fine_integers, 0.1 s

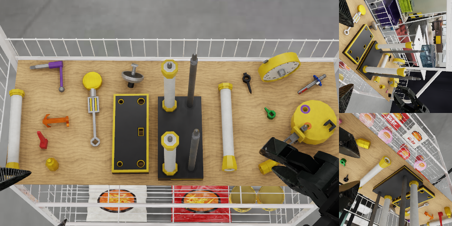R 493 -143 125, 48 46 -74, 48 57 67, 42. L 421 210 186, 60 -72 -34, -77 -64 0, 94. Camera 238 30 1025, 35 0 -94, 1 -100 0
49262,-14260,12535,9552,25041,9269,4222,42127,21039,18584,20301,-9466,14199,9420

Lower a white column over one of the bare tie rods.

50409,-13082,12020,7937,25851,7815,4163,42141,21016,18610,20295,-9455,14219,9420
